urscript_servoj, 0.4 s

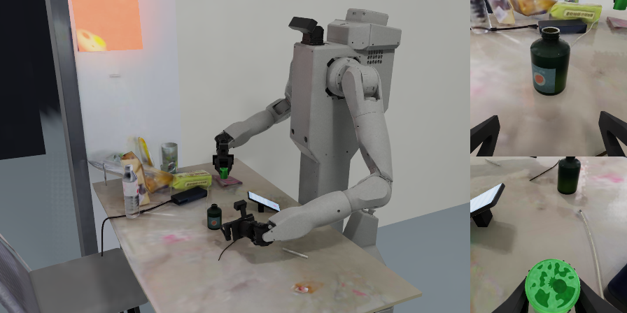R joints 17 -48 10 104 -22 0 54, 407 -219 107, 25 88 -41, 96 -27 0, 37. L joints 3 32 -12 -78 20 -8 70, 526 210 72, 23 -94 -25, -97 -24 2, 85. Camera 1059 1694 926, -33 -88 -34, -94 35 0
servoj([0.3006, -0.8402, 0.1690, 1.8217, -0.3780, -0.0005, 0.9417]) # right
rq_move(151) # right
servoj([0.0439, 0.5667, -0.2071, -1.3668, 0.3414, -0.1447, 1.2155]) # left
rq_move(15) # left

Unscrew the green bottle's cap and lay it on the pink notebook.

servoj([0.4834, -0.8785, 0.0325, 1.8264, -0.4290, 0.0699, 0.8933]) # right
rq_move(255) # right
servoj([-0.0454, 0.6694, -0.1442, -1.4561, 0.3292, -0.0498, 1.1744]) # left
rq_move(40) # left
